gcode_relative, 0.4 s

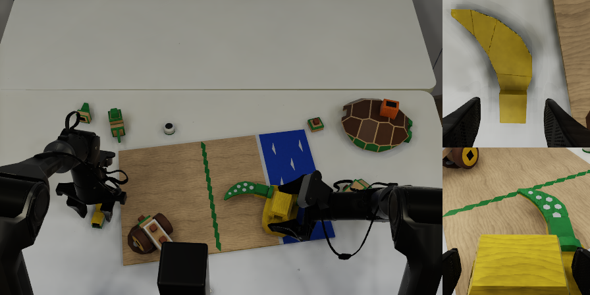R 330 -125 63, 19 85 -49, 97 -23 -1, 86. L 309 270 36, -12 2 -99, -10 -99 0, 49. Camera -239 -34 1082, 58 3 -82, 6 -100 0

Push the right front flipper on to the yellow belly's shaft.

T1 G91 G1 X0.7 Y0.9 Z-0.5 A0.0 B0.0 C0.0 S87.4
T2 G91 G1 X-1.6 Y0.3 Z-9.7 A0.0 B0.0 C0.0 S48.1
